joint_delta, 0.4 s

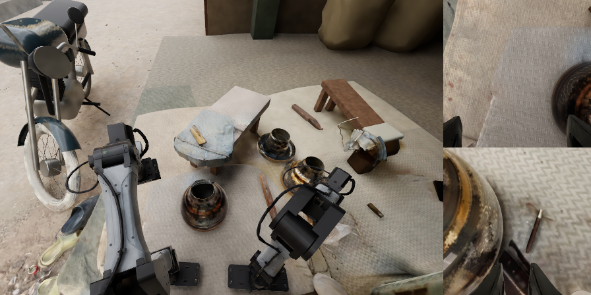R joints -45 94 52 -8 3 -2, 288 -448 80, 41 -48 -77, -70 -71 6, 21. L joints 23 68 83 -80 -2 -1, 220 247 266, 37 20 -91, 40 -91 -3, 79. Camera -120 -28 802, 67 3 -74, 5 -100 1

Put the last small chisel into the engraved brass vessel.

R468585502613518592501 L500500500500500500501
